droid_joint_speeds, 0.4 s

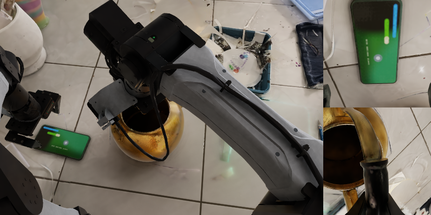R joints 47 100 109 -76 8 -86, 283 68 253, 37 19 -91, 67 62 40, 17. L joints 26 94 76 -72 0 -49, 259 326 113, -1 0 -100, 96 -27 -1, 98. Camera 2 0 700, 47 3 -88, 1 -100 -3

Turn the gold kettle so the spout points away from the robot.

[0.00, 0.01, 0.01, -0.01, 0.00, -0.76, 0.86, 0.00, 0.00, 0.00, 0.00, -0.01, 0.00, 0.00]
